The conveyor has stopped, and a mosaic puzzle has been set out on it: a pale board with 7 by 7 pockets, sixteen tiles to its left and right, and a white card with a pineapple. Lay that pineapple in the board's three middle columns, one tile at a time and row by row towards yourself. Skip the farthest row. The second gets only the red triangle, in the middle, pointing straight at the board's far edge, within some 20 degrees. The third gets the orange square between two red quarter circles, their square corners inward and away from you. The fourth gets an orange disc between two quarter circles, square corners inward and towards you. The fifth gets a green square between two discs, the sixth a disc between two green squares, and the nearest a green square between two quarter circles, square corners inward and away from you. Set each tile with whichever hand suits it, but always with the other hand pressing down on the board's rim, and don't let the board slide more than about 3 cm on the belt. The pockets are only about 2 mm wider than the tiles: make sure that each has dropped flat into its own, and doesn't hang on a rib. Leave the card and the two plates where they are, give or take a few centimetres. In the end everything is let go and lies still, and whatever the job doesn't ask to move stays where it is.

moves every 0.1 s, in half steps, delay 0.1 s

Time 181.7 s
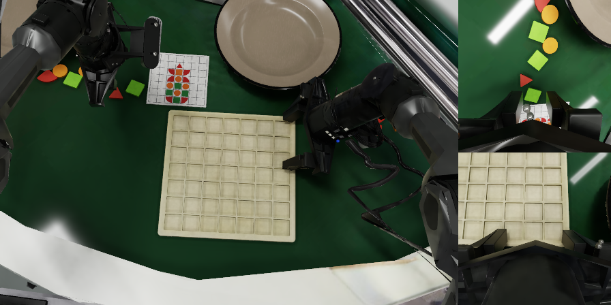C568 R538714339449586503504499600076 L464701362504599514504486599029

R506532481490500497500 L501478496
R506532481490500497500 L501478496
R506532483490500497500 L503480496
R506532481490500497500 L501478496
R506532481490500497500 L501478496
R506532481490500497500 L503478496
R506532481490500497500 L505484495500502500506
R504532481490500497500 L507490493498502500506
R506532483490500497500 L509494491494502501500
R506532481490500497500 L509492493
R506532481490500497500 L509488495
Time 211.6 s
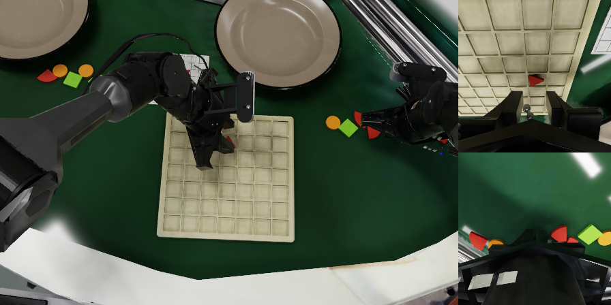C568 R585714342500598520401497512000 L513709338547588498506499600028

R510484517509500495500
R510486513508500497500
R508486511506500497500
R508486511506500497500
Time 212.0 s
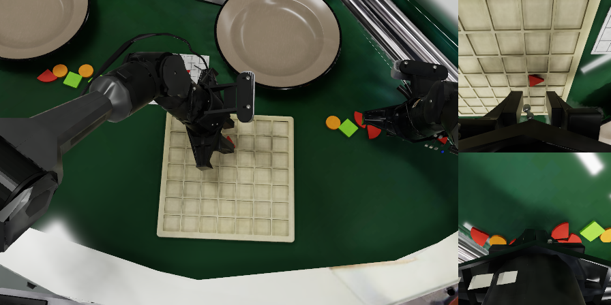C568 R586714343501598521401498512000 L513709338547588498506499600028

R506486511506500497500
R506486511506500497500
R507488509506500497500
R505488509506500497500
R505488509506500497500
R507488509506500497500
R505488509506500497500
R507488509506500497500
R507488509506500497500
R507488509506500497500
R505488509506500497500
R508494511504500499500
R508500513502502500500
R505512507498502500500
R502524498494500501500
R501524492494500501500
R501520492494500501500
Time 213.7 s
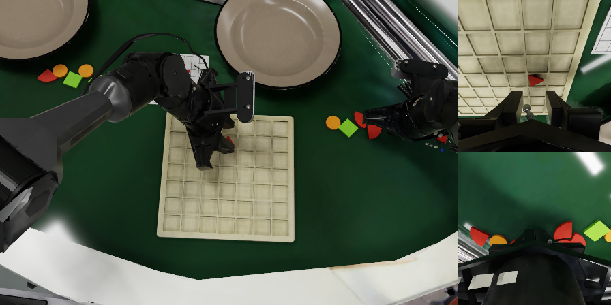C568 R587716344501598521401498512000 L513709338547588498506499600028

R502516502
R504512514498500500500
R505512520500500500500
R505510522
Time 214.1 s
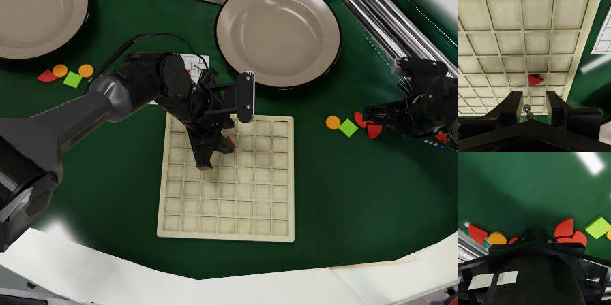C568 R587716346501598521401498512000 L513709338547588498506499600028

R504510512
R502512502
R501494492502500500500
R500478488506500499500
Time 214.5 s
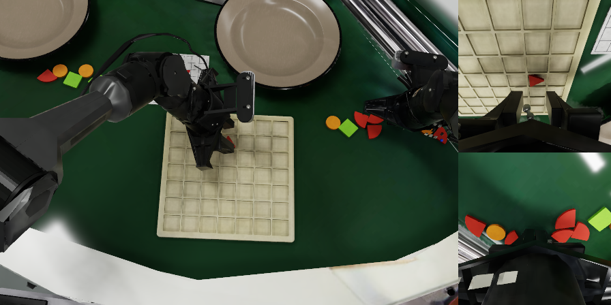C568 R588716349501597522401498512000 L513709338547588498506499600028

R500454488510500499500
R501430496516500498500
R502406502524500497500
R502392500526500497500
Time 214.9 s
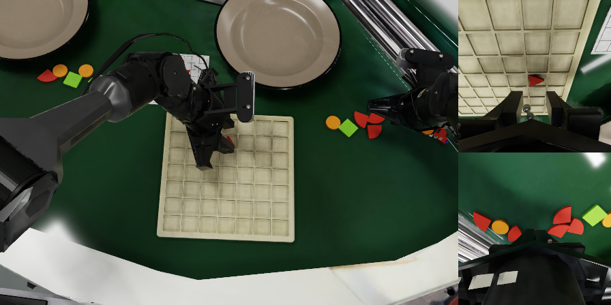C568 R587709347502596527401498512000 L513709338547588498506499600028

R502424498520500497500
R500462498510500499500
R499492496
hold
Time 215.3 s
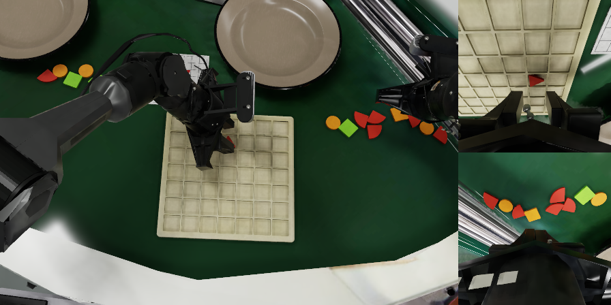C568 R588698348503593536401498512000 L513709338547588498506499600028

hold
hold
hold
R500496502
R500496502
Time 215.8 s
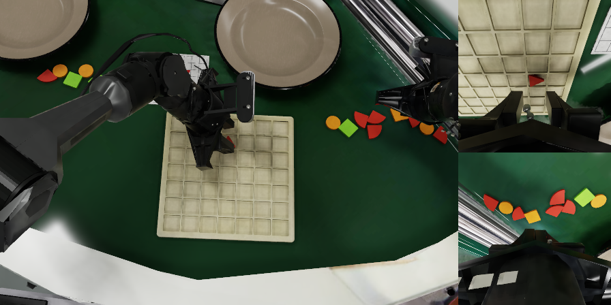C568 R587698347503593536401498512000 L513709338547588498506499600028

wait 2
R501496510494490497514 L496498499492486501500
R501494520487480494509 L492498499484472500500
R501496526479472491513 L488498500478462499500
R501502526475470491508 L484498500476458499500
R501510524473468492513 L482500498474456499506
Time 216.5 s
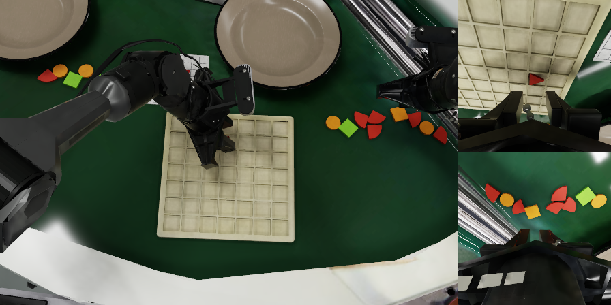C568 R588696350502595530400501501015 L512708338548588499492506599028

R501516522471466494509 L481500496474456499506
R499522520471466494513 L481502494474456499505
R498526518469466496510 L481502494472456500500
R499518508477476497505 L481502496471456498500
